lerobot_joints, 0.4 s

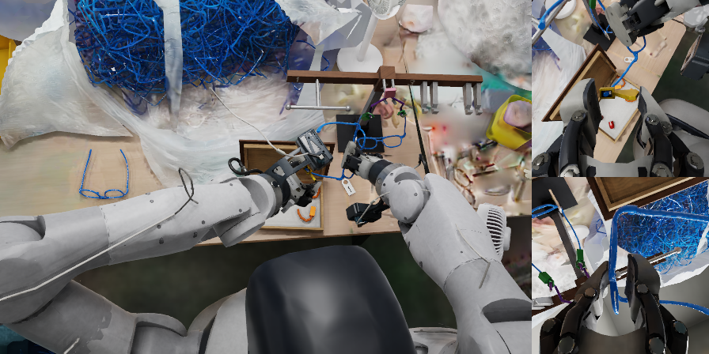R joints -90 95 95 -131 -67 16 -9, 422 -127 257, 64 37 -67, -7 90 43, 18. L joints -63 -56 37 -131 -47 14 -15, 350 -32 312, 49 -60 -63, -81 -58 -8, 42. Camera 45 54 1144, 34 0 -94, 2 -100 0
{"right_j1.pos": -90.3, "right_j2.pos": 95.3, "right_j3.pos": 94.9, "right_j4.pos": -131.5, "right_j5.pos": -67.3, "right_j6.pos": 16.0, "right_j7.pos": -9.3, "right_grip.pos": 14, "left_j1.pos": -63.4, "left_j2.pos": -55.7, "left_j3.pos": 37.0, "left_j4.pos": -130.9, "left_j5.pos": -46.6, "left_j6.pos": 13.7, "left_j7.pos": -15.0, "left_grip.pos": 34}

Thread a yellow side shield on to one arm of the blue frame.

{"right_j1.pos": -90.2, "right_j2.pos": 95.3, "right_j3.pos": 95.0, "right_j4.pos": -131.5, "right_j5.pos": -67.3, "right_j6.pos": 16.2, "right_j7.pos": -9.3, "right_grip.pos": 0, "left_j1.pos": -52.6, "left_j2.pos": -48.8, "left_j3.pos": 36.7, "left_j4.pos": -134.4, "left_j5.pos": -49.9, "left_j6.pos": 15.8, "left_j7.pos": -2.7, "left_grip.pos": 0}
